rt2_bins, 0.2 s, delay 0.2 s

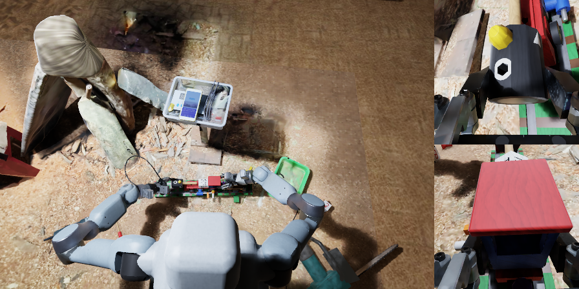R 398 -4 132, -4 86 -51, 100 3 -3, 48. L 387 218 142, 37 -68 -63, -87 -3 -49, 50. Camera 25 -30 1568, 40 1 -92, 3 -100 0

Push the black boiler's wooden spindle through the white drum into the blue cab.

0 128 128 128 128 128 128 246 128 126 126 127 128 128 234
